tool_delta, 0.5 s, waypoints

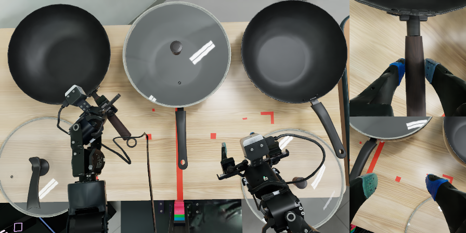R 148 635 -5, -24 71 66, 94 -1 34, 66. L -232 772 97, -8 92 38, 75 -20 63, 25. Camera 851, -2 100 9, 100 2 0

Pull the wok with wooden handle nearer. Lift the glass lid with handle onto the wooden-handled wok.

R500500500500500500499 L498510500500500499521
